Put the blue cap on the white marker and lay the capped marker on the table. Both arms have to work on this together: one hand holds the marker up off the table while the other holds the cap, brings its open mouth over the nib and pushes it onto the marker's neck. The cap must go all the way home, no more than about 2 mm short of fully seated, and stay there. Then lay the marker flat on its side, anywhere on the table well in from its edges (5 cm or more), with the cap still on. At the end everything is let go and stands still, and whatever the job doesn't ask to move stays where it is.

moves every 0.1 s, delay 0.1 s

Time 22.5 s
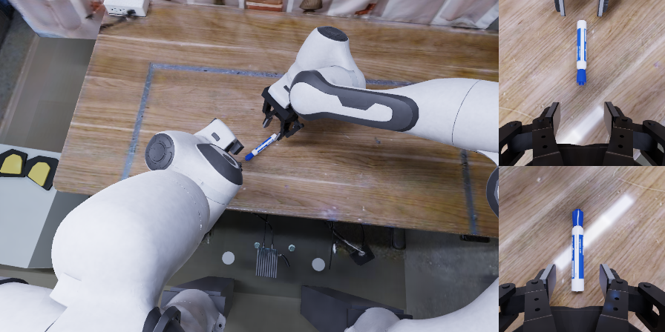C573 R516716343468591473436500577045e603609274 L488707319532591527565500424045e464568229

hold
hold
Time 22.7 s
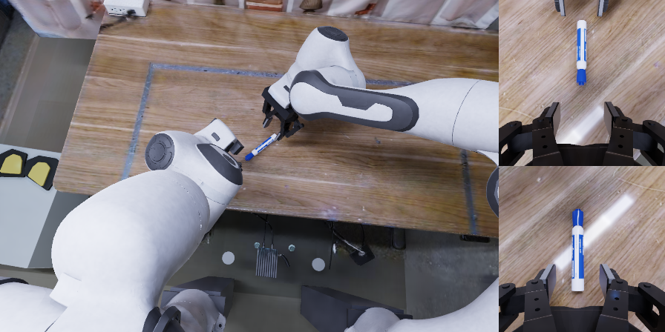C573 R516715343468591472436500577045e603609274 L488707319532591527565500424045e464568229

hold
hold
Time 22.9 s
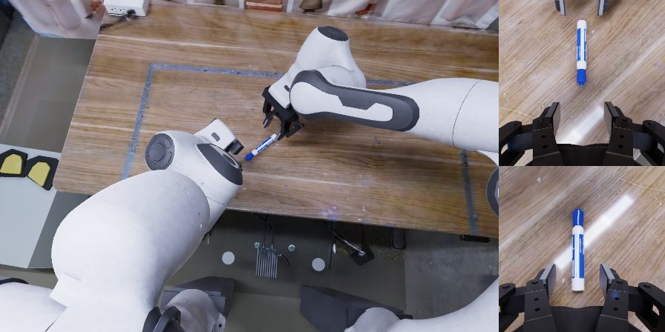C573 R516715343468591472436500577045e603609274 L488707319532591527565500424045e464568229

hold
hold
